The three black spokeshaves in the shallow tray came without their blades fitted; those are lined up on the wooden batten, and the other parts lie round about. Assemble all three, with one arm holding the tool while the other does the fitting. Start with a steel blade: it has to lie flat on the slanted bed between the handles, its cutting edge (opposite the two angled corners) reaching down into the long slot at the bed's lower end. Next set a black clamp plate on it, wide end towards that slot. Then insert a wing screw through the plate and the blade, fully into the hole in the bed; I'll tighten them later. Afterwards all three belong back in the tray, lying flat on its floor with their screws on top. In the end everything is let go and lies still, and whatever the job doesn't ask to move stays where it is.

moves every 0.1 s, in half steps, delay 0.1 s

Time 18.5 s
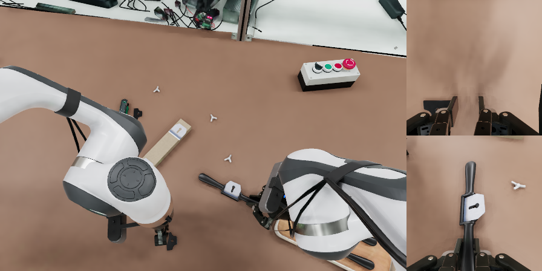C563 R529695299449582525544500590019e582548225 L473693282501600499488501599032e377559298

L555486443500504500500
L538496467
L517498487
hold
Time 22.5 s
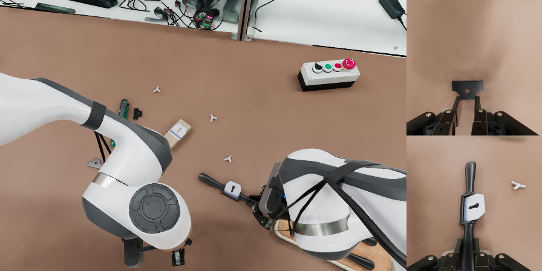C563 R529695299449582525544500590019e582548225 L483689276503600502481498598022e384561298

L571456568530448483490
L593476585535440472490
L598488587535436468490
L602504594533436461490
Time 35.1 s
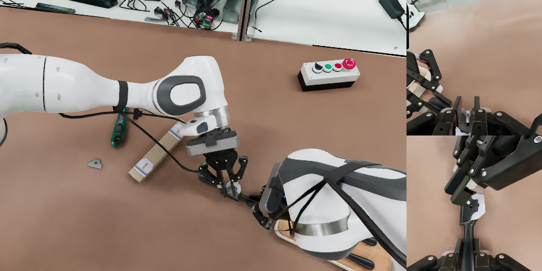C563 R529695299449582525544500590019e582548225 L515687302523561424404527492021e394606311

L506502500
L504498501
hold
hold
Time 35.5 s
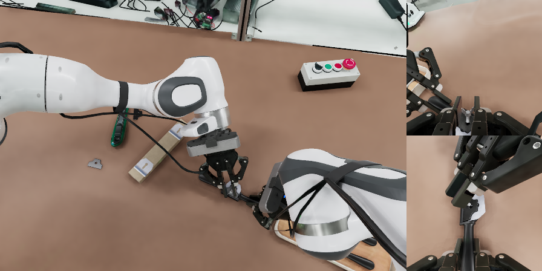C563 R529695299449582525544500590019e582548225 L515687302523561424404527492021e395605311

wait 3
L502502501
L502504501
L502504501
L502502501
L503502503
L503504503
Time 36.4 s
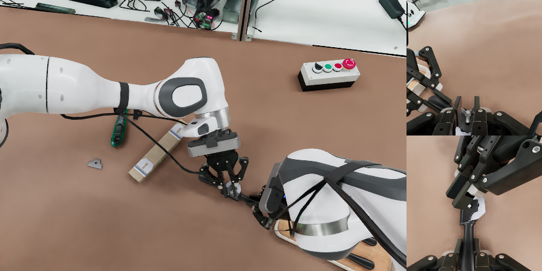C563 R529695299449582525544500590019e582548225 L516688302524561424404527492021e395606310

L501504503
L501502503
L501498504
L502496505
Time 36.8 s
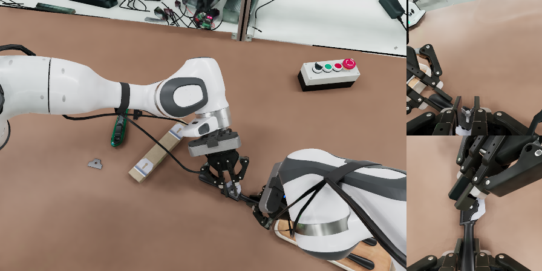C563 R529695299449582525544500590019e582548225 L516688302524561424404527492021e396606310

L501498503e510490495
Le508490495
L499502502
hold
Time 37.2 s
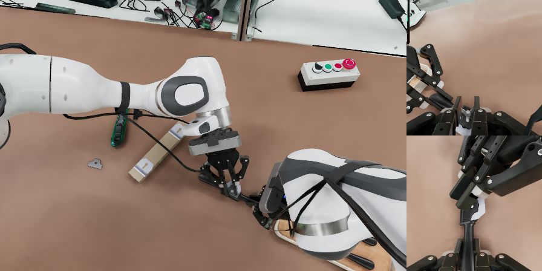C563 R529695299449582525544500590019e582548225 L516688303523561424404527492021e397605310

L501504504
L501506503
L502508505
L502510505
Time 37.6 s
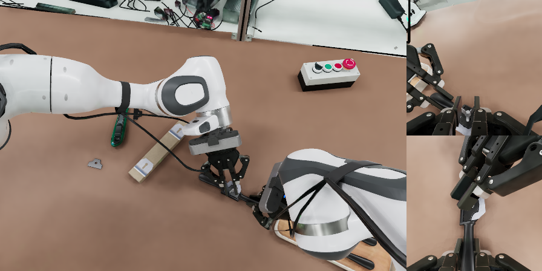C563 R529695300449582525545500590019e582548225 L517688303523560424404527492021e397605309

L504512508
L500500500
L500500500500500500490
hold
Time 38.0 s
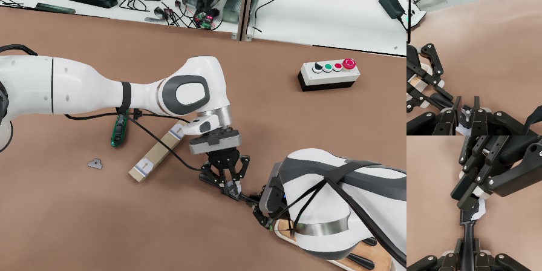C563 R529695300449582525544500590019e582548225 L517688303523560424404527492021e398606309

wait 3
L500498500
L501498498502500501490
L498498499
hold
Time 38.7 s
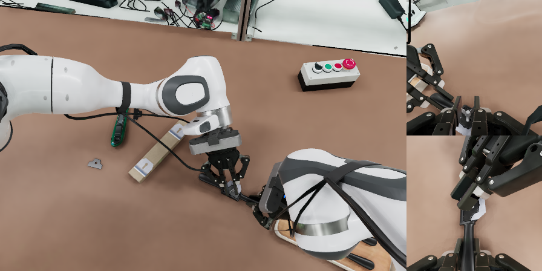C563 R529695299449582525544500590019e582548225 L517688303523560424404527492021e397606309

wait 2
L500502500
L499504502
L501504504
L501508504
L502510507
L504512508
L503514510
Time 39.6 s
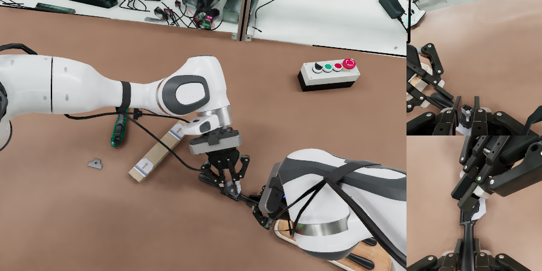C563 R529695300449582525545500590019e582548225 L517688303523560424404527492021e398605309

L500500500
L500500500500500500490
hold
hold
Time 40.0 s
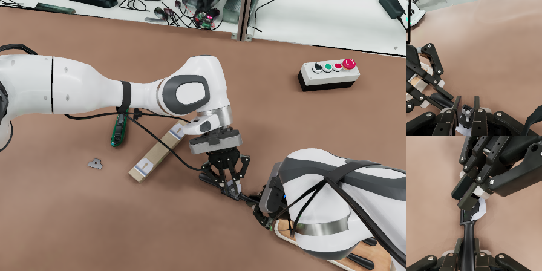C563 R529695300449582525544500590019e582547225 L516688303523560424404527492021e398606309

hold
hold
hold
hold
hold
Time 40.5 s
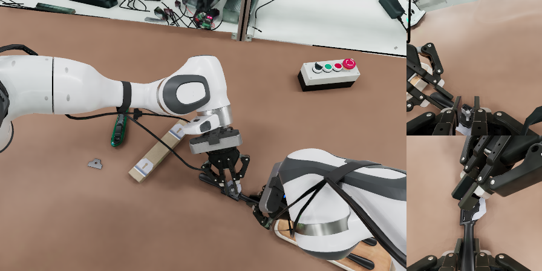C563 R529695300449582525544500590019e582547225 L517688303523560423404527492021e398606309

hold
L501498498
L499498497503500499490
hold
L496500499
hold
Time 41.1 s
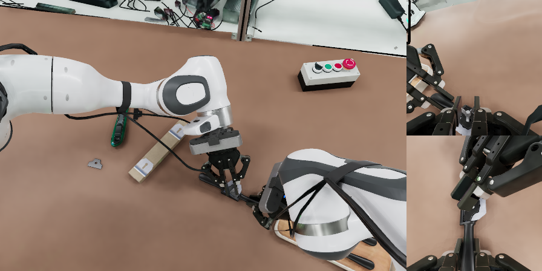C563 R529695299449582525544500590019e582548225 L517688303523561424404527493021e398605309

hold
L500502500
L501504503
L501506503
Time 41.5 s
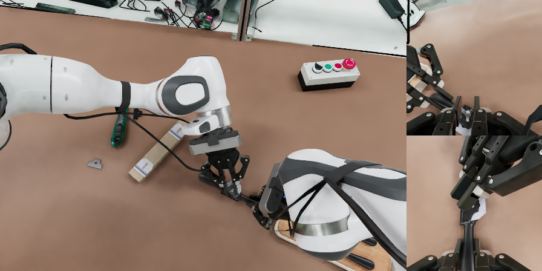C563 R529695299449582525544500590019e582548225 L516688303523561424404527493021e397605309

L502508505
L502508505
L502508505
L501506504
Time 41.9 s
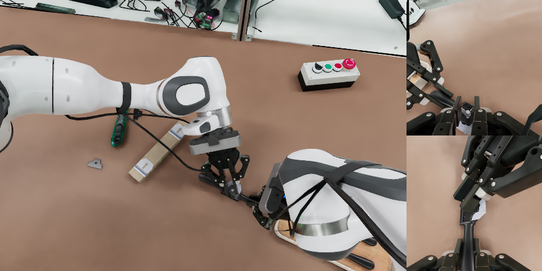C563 R529695299449582525544500590019e582548225 L517690304523561424404527492021e398606309

L501506504
L501506503
hold
Le505492498
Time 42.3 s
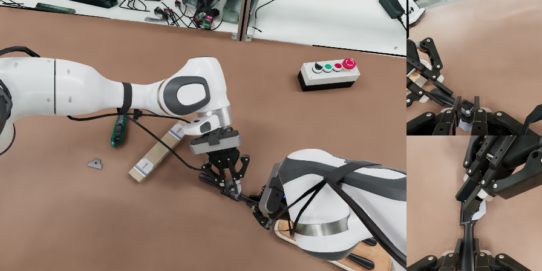C563 R529695299449582525544500590019e582548225 L517690304523561424404527492021e399607309

Le505492498
hold
hold
hold
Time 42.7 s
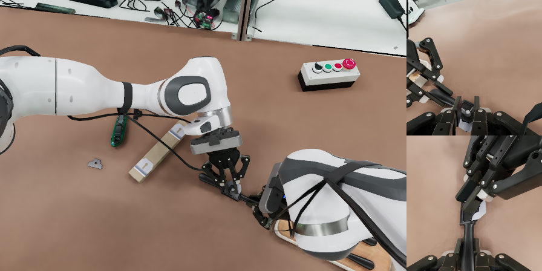C563 R529695299449582525544500590019e582548225 L517690304523561424404527493021e399606308

hold
L499500502500498500514
L499500502500498500509
L500500500500500500509
L499498496
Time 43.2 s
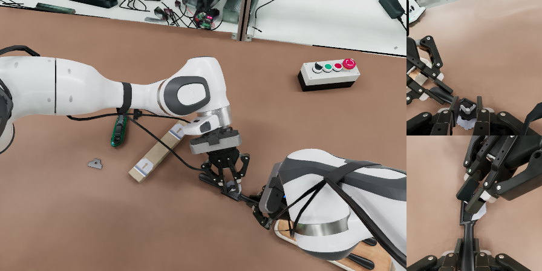C563 R529695299449582525544500590019e582548225 L517691305523561424404527492031e399606309

L498482506
L495470519
R500498500499498502490 L486438539
R500494500 L481416553
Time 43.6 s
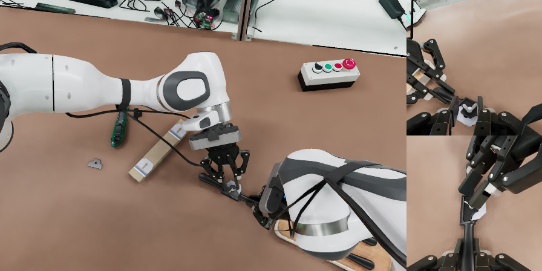C563 R529695299448582525544500590019e583547225 L516685308523561424404527492030e399604309

R502470501492498505490 L481416553
R500446500485500507490 L484430543
R499432502482498508490 L496468518
R502440501484498509490 L500488506
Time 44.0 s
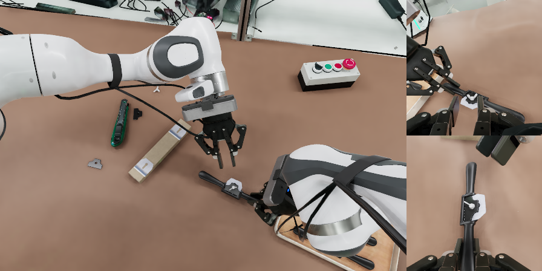C563 R530686300445581518543510590019e587544224 L513671318523561424404527493030e398600309

R499470497490498505490
R500488500
hold
hold
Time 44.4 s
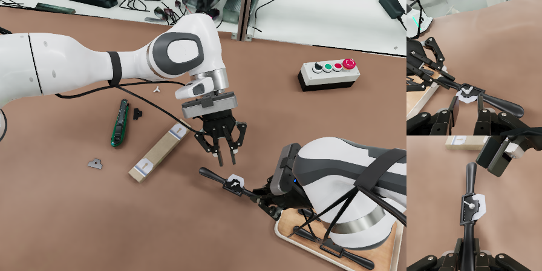C563 R530682299443581514542515590019e591541222 L513671318523561424404527493030e398600308

R497496501
R497496501
hold
hold
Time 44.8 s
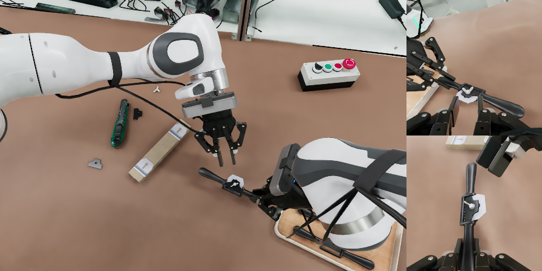C563 R530682300443581514542515589019e591541222 L513671317523561424404527493030e398600308

hold
hold
R511500500 L490498511509502499526
R522500497498500499490 L480498520516506497526
R553500494497500501490 L452500551538516495522
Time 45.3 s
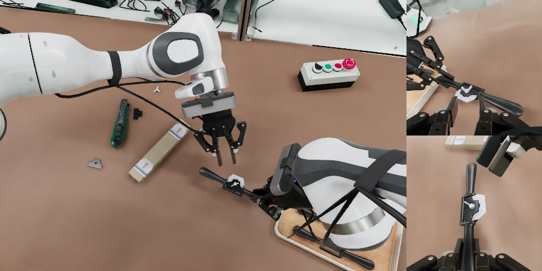C563 R532682300443581514543514589019e593540222 L512671320522565427404528496042e396596308

R574498490 L432504569554524492514
R601498490497500503490 L417518587566532494505
R611496487497500503490 L412532585570538495500
R616498485495500502490 L414552590568540501500
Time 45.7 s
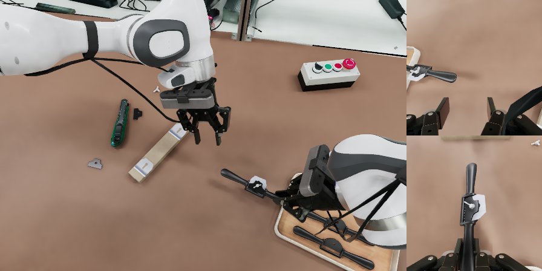C563 R551682298443581513543517589019e600537221 L496673338512590458409527530056e388582308

R616498485 L415556588566542505500
R615498486497498503490 L426556575555536507500
R613498488496500505490 L442556560544530507500
R615498486496500505490 L466540535526518505500
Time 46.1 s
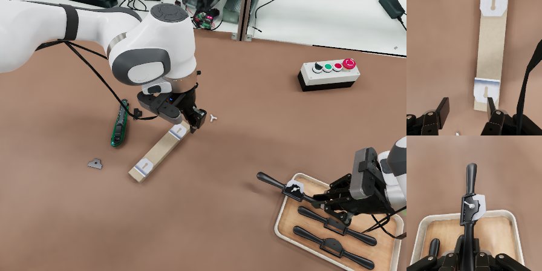C563 R575682295442581511544520588019e610534220 L481685353501600494420504560056e382572306

R615498486 L485518518512508502500
R607498486497498503490 L497500503
R602498488
R579500493
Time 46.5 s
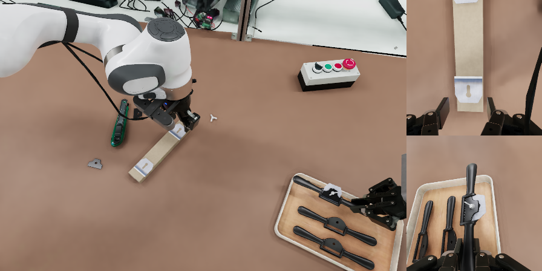C563 R598682293441580509544522587019e617533220 L479687356500600499422501563056e381572306

R560506494 Le489506507
R524534494508500495490 Le489506507
R510556495517500489490
R496554492516502491490
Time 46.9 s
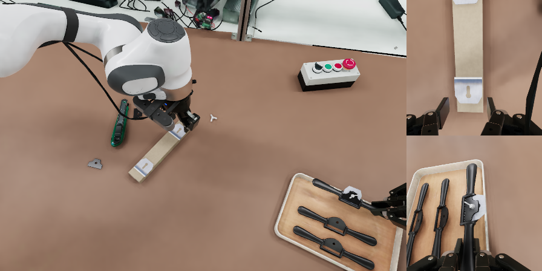C563 R607687291443581514544515588019e618534222 L479687356500600499422500563056e381572306

R492534493511500493490
R494512498512500496490
R494510487512502496490
R490510481510500497490
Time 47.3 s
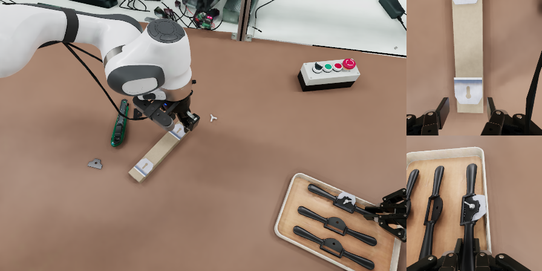C563 R605692289446582520545507589019e615536225 L479687356500600500422500563056e381572306

R493506489508500496490
R496504499 Le489510507
R497504497 Le488510509
R497504497
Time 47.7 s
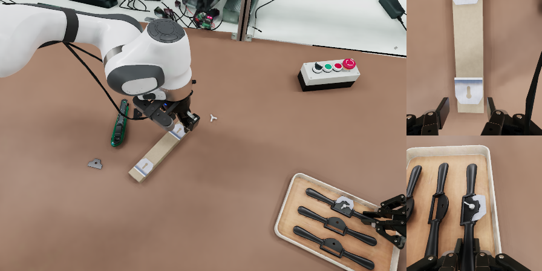C563 R604693288448582523545504589019e615535224 L479687355500600499422500563056e380573307

R499502497
R499502497
hold
hold
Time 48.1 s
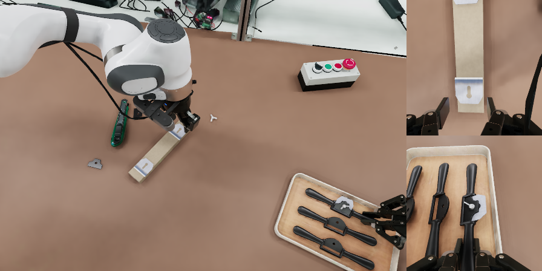C563 R604693288448582523545504589019e615535224 L479687356500600500422500563056e379574307

hold
hold
hold
R501502498501500498514 L500512500505500504500
